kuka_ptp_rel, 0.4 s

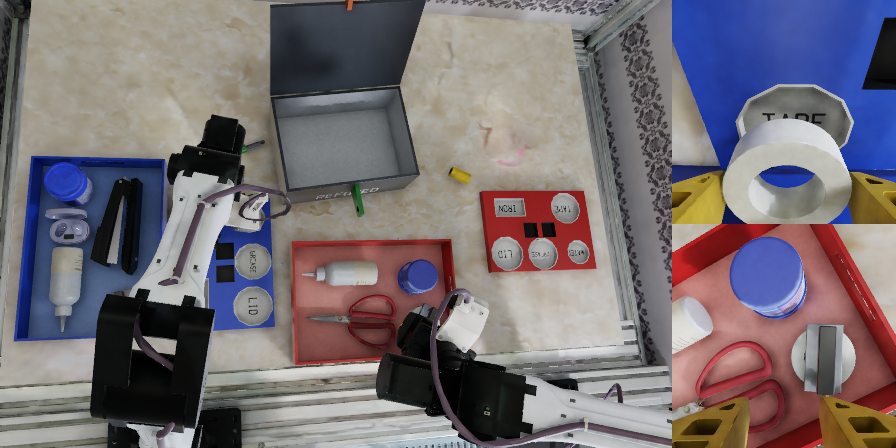R joints 75 87 62 -65 28 104, 142 -83 112, 46 -13 -88, -46 -88 -11, 34. L joints -8 110 77 -59 -14 78, 337 281 47, 0 25 -97, -100 -2 0, 57. Camera 153 202 860, 20 -19 -96, -5 -98 19

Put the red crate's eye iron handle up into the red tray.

R: PTP_REL {A1 -1.44, A2 0.25, A3 -0.08, A4 0.45, A5 -2.24, A6 -0.69}
R: GRIP(34.9)
L: GRIP(16.1)
